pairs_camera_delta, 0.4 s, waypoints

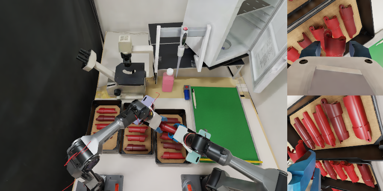R 155 184 913, -12 9 99, -45 88 -13, 33. L 103 161 934, 39 30 87, 42 -90 12, 49. Camera 1007, -2 -56 -83

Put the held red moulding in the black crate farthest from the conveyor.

R: position x=+1 y=+0 z=+1 rotation rx=+0.1 ry=+0.3 rz=+0.0 grip=-6 | L: position x=+1 y=+2 z=+4 rotation rx=-0.3 ry=-0.3 rz=+0.2 grip=-20
